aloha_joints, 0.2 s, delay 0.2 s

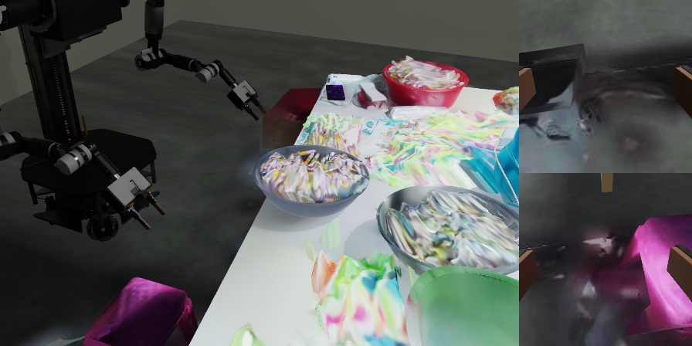R joints 110 -78 -86 -77 17 51 -8, 701 -462 -58, 74 1 -67, 0 -100 -2, 74. L joints -80 -89 103 -101 16 46 -20, 621 468 -106, 73 2 -69, 2 -100 0, 74. Torso joints 440. Base. Camera 1575 -1519 917, -37 77 -52, 90 43 0
[-1.392, -1.558, 1.797, -1.764, 0.277, 0.805, -0.349, 1.00, 1.927, -1.366, -1.498, -1.341, 0.289, 0.891, -0.141, 1.00, 0.440, 0.000, 0.000, 0.000]

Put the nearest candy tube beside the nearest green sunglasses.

[-1.451, -1.552, 1.810, -1.759, 0.229, 0.906, -0.280, 1.00, 1.927, -1.366, -1.498, -1.340, 0.289, 0.890, -0.141, 1.00, 0.440, 0.000, 0.000, 0.000]
